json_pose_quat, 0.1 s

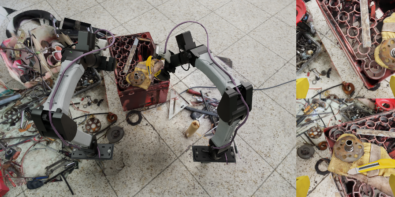R 367 -15 145, 13 79 -60, 99 -11 7, 94. L 369 249 169, 58 -13 -80, -21 -98 0, 93. Camera -186 16 836, 48 1 -88, 2 -100 0
{"right": {"position": [0.367, -0.015, 0.145], "rotation": [0.271, -0.655, -0.610, -0.352], "gripper": 0.094}, "left": {"position": [0.369, 0.249, 0.169], "rotation": [0.034, 0.944, -0.103, 0.313], "gripper": 0.093}}

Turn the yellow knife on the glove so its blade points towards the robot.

{"right": {"position": [0.369, -0.014, 0.146], "rotation": [0.269, -0.656, -0.609, -0.355]}, "left": {"rotation": [0.033, 0.944, -0.102, 0.312], "gripper": 0.094}}
